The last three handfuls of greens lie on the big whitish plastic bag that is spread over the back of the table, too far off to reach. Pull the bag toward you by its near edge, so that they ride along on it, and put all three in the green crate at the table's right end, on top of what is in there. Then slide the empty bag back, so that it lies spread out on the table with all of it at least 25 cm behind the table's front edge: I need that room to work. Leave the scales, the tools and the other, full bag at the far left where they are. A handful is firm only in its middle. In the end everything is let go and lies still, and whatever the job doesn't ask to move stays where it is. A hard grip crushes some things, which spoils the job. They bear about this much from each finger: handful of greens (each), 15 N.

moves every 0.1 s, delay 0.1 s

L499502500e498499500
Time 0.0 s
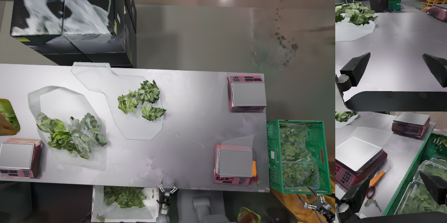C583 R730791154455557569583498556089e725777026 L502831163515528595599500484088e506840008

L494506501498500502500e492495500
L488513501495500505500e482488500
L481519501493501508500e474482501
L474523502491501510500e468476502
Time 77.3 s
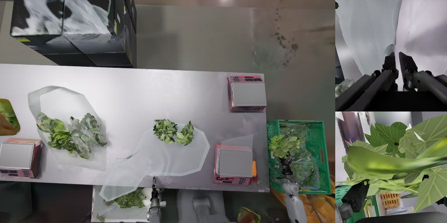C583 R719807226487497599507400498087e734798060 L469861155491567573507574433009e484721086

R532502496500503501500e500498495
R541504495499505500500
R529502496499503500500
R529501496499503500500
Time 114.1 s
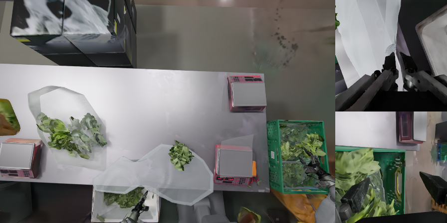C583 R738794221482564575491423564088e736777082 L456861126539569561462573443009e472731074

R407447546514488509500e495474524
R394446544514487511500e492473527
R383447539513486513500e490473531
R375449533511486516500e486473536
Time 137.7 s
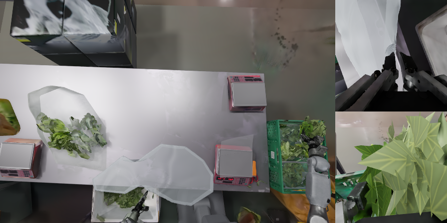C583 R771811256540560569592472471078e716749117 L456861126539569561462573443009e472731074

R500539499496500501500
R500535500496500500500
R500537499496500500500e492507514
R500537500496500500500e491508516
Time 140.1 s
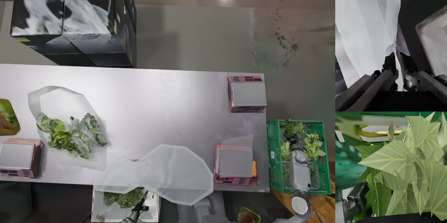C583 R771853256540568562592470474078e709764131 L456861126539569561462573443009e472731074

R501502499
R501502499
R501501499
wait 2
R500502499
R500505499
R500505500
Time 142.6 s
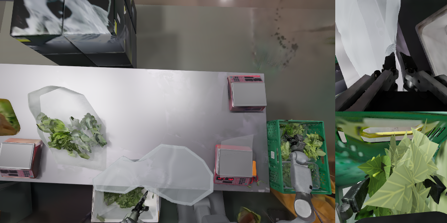C583 R769848253540567562591469473087e712759127 L456861126539569561462573443009e472731074

R489476484
R489475486
R491468488503500500500
R492463489505500500500
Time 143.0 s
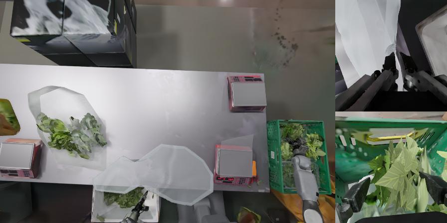C583 R766838247541567562591469473087e717751117 L456861126539569561462573443009e472731074

R492453490506499501500
R491445490507499500500
R493448492507500500500
R492459493505499501500e503485477
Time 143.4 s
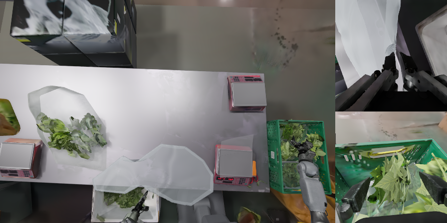C583 R763819244541561568591471471087e721745106 L456861126539569561462573443009e472732074

R496478496e500489489
R499491498
hold
R499502499
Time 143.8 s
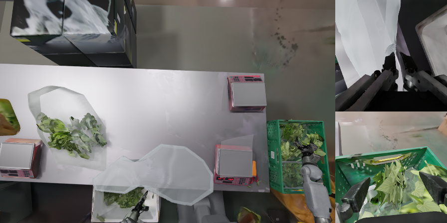C583 R763813243540559570592473471087e722742102 L456861126539569561462573443009e472732074

R499502499
hold
hold
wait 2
L499501501500496500491
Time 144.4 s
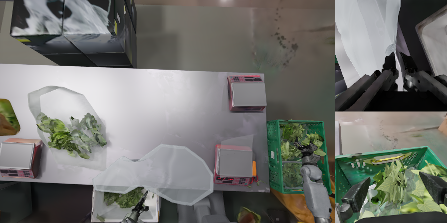C583 R762813242540560570592473471087e722742102 L456861126539569561462573443009e472731074

L499501501500492500491
L499500502500488500491
L499499503501485500491
L502499507501482500491
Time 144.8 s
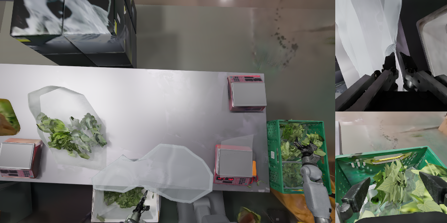C583 R762813242540560570592473471087e722742102 L454862128528569567471573438009e474729074

L504500510500481499491
L509499520500481499491
L511499529500481499491
L518499534501485499491
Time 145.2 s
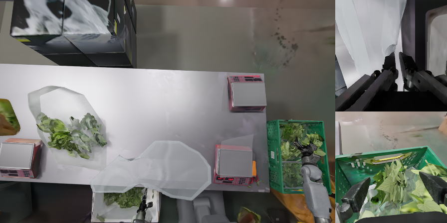C583 R762813242540560570592473471087e722742102 L454862135507569572490572432009e477725075

L520499535501488499491
L516499525500493499491
L516499525500496499491
L514501529500495500491
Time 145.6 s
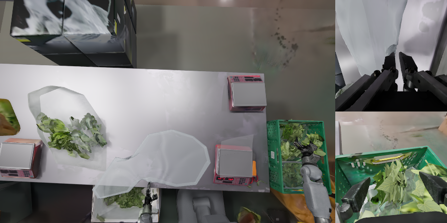C583 R762813242540560570592473471087e722742102 L459862146498569572500572431009e479723077

L514499526
L516499526501498499491
L514500530500497499491
L514498526500498499491e502501510
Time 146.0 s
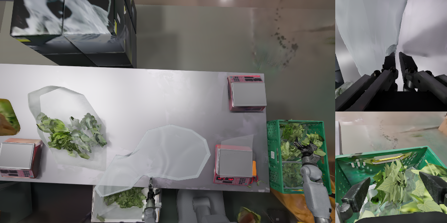C583 R762813242540560570592473471087e722742102 L464862157494569572504573431009e479723079

L514499526500498500491e502502511
L514500530500497501491
L514499526
L514499526
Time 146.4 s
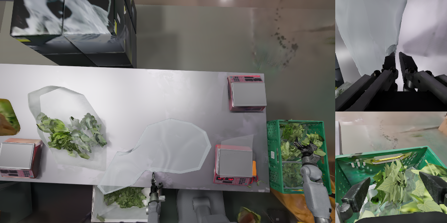C583 R762813242540560570592473471087e722742102 L469861167492568572506573432009e479725083

L512500530
L511498527
L511498527
L512500531
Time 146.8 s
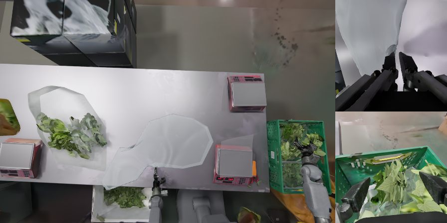C583 R762813242540560570592473471087e722742102 L473862176491569572507572431009e479727087

L511498528
L511498527
L510500531
L510498528
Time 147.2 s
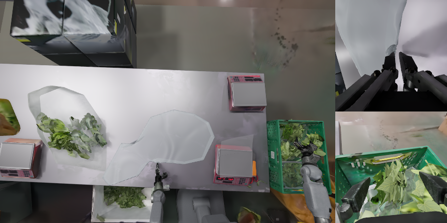C583 R762813242540560570592473471087e722742102 L477862188491569572507572431009e480729093

L509498528
L510500531500502500491
L509498528e501508511
L508498528501503500491e501509511
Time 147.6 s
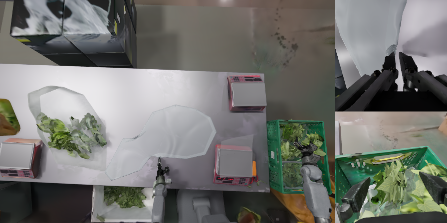C583 R762813242540560570592473471087e722742102 L481862199493569572505573432009e482732099

L509500532500504500491
L508498528501504500491
L507498529501504500491
L508500532500504500491
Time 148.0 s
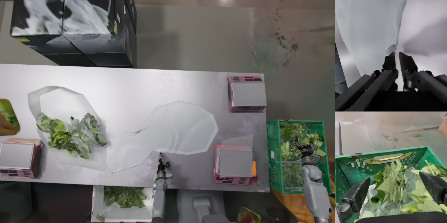C583 R762813242540560570592473471087e722742102 L483862209497569572502572431009e483735105

L508497529501504500491
L506498529501504500491
L506500533500504500491
L506497529501503501491
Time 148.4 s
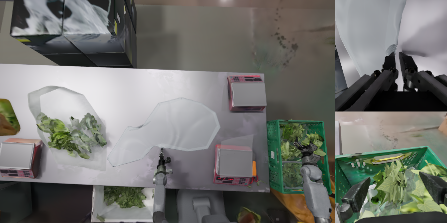C583 R762813242540560570592473471087e722742102 L486862221501569572498572431009e486738111

L505497529501506501491
L505500533500509500491e503517514
L503498529501507500491e501515511
L502497530501507500491
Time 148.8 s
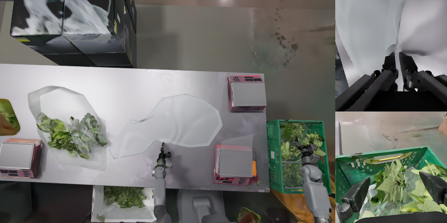C583 R762813242540560570592473471087e722742102 L488862232507569572492573432009e488743117

L504499534500509500491
L502497530501507501491
L500498526501506501491
L501499524501507500491
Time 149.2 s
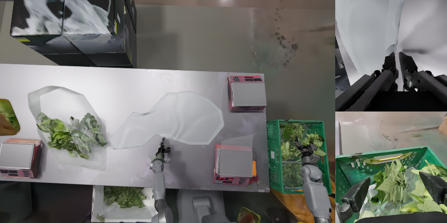C583 R762813242540560570592473471087e722742102 L490862242515569571485572433009e491749122

L501498525501506500491
L500498520501504501491
L501497517501504500491
L502498513500503500491
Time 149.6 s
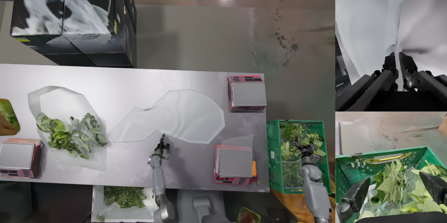C583 R762813242540560570592473471087e722742102 L491862249521569570480573434009e493755127

L500499512500502500491
L502498511501502500491
L501499509501502500491
L502499509501502500491e498511502
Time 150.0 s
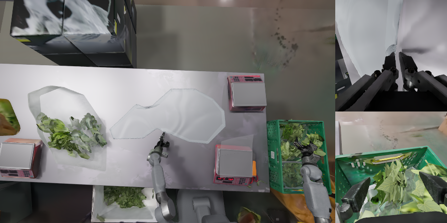C583 R762813242540560570592473471087e722742102 L490862253522569569478573435009e494759129

L502498509500502500491e497512501
L501498506
L500498504
hold
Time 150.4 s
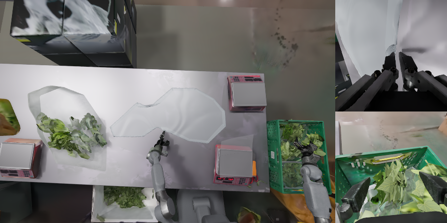C583 R762813242540560570592473471087e722742102 L491862255524569569476573435009e493762129

hold
hold
hold
L501499500500501500514
L501499500500501500506
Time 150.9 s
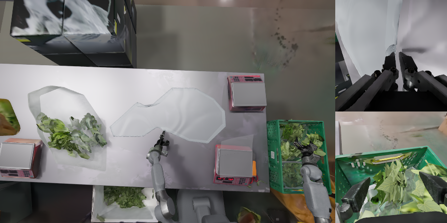C583 R762813242540560570592473471087e722742102 L491861255524569569476573435010e493762129

hold
hold
hold
hold
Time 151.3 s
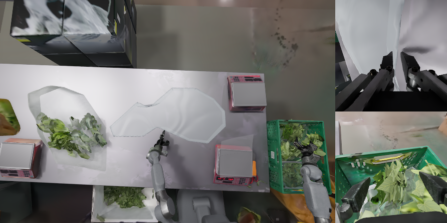C583 R762813242540560570592473471087e722742102 L491861255524569569476573436015e493762129

L499499496500500500510
L497497492500500500510
L494495488500499500511
L493495485500499500506
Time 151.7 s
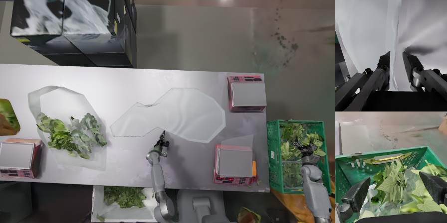C583 R762813242540560570592473471087e722742102 L490860253524569569476573436025e491759127

L492490478500500500510
L490484474500500500508
L489471472500500500521e477473468
L490463471500500500517e477471462
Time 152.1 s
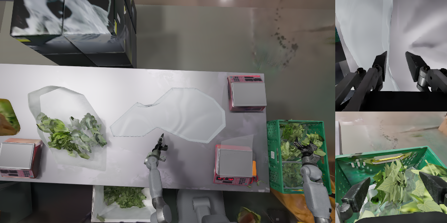C583 R762813242540560570592473471087e722742102 L486855243524569568475572435038e486751119

L492454474501500499532
L495454476501500499523
L496473485500500500516
L500491494500500500505
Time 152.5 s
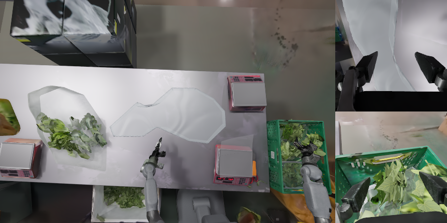C583 R762813242540560570592473471087e722742102 L483839235524568569476573436068e480742107

L501501498
hold
hold
hold
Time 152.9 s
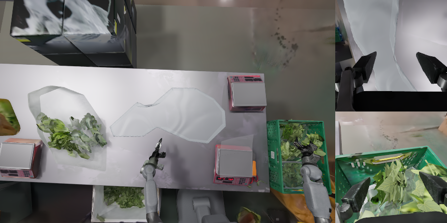C583 R762813242540560570592473471087e722742102 L484839234524569569476573436069e480741106

hold
hold
hold
hold
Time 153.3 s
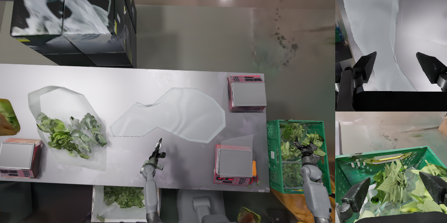C583 R762813242540560570592473471087e722742102 L484839234524569569476573436069e480741106

hold
hold
hold
hold
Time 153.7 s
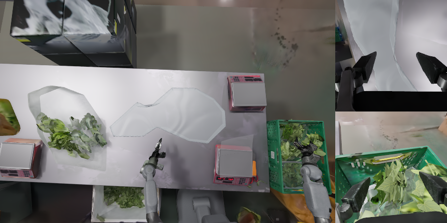C583 R762813242540560570592473471087e722742102 L483839234524568569476573436069e480741106

hold
hold
hold
hold
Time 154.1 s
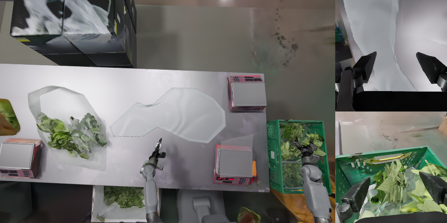C583 R762813242540560570592473471087e722742102 L483839234524568569476573436069e480741106

done
